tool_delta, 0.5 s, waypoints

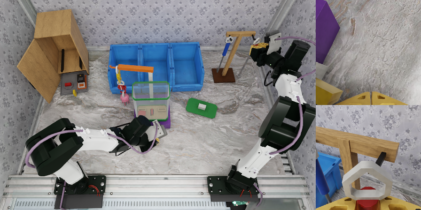R 401 673 657, -42 23 88, 90 -1 43, 16. L -7 912 340, 61 75 25, 37 0 -93, 0. Camera 943, 0 87 49, 100 0 0

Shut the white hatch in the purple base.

R500500500500500500484 L512499508500502500500
